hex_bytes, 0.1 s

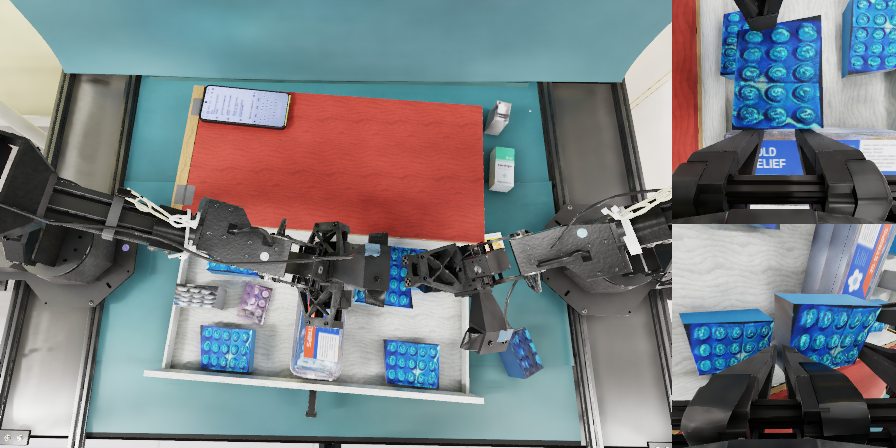R 127 697 109, -55 83 -2, -83 -55 -8, 0. L 28 694 103, 48 88 -2, -8 2 -100, 28. Camera 806, 1 96 28, 100 -1 0

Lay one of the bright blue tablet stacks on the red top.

795887814800800800FEA7A37A278F80080080093A
